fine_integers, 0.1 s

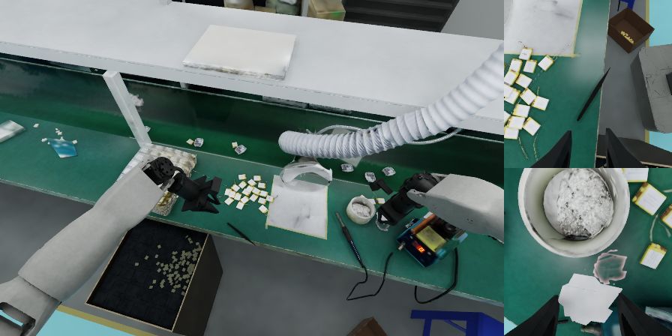R 536 -399 89, 6 4 -100, 57 -82 0, 48. L 515 167 173, -8 -64 -77, -99 13 0, 28. Base. Camera 160 57 860, 59 0 -80, 1 -100 1
53573,-39862,8895,-29754,-9320,-1136,4791,51541,16728,17331,16810,-19209,6131,2766,0,0,0

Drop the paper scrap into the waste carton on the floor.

53535,-40066,9129,-29774,-9274,-1129,4322,51542,16734,17330,16783,-19212,6135,2820,-1,0,-1
